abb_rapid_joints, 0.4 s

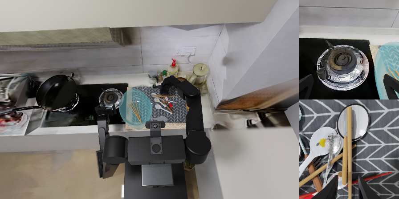R joints -73 10 103 -33 -61 52 41, 571 -92 62, 2 17 -99, 99 -12 0, 27. L joints -7 -18 18 118 26 -5 -46, 401 347 199, 93 1 -37, 2 -100 3, 99. Camera -171 23 1298, 48 0 -88, -3 -100 -2
T_ROB_R: MoveAbsJ [-72.9,10.4,103.1,-32.9,-61.5,52.1,40.9], vmax, fine, tool0;
T_ROB_R: g_MoveTo 27.3;
T_ROB_L: MoveAbsJ [-7.0,-18.2,17.6,117.5,25.7,-4.7,-46.2], vmax, fine, tool0;
T_ROB_L: g_MoveTo 99.4;

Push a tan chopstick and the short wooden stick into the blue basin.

T_ROB_R: MoveAbsJ [-72.1,9.3,103.4,-30.5,-60.2,52.8,38.9], vmax, fine, tool0;
T_ROB_R: g_MoveTo 28.3;
T_ROB_L: g_MoveTo 99.3;
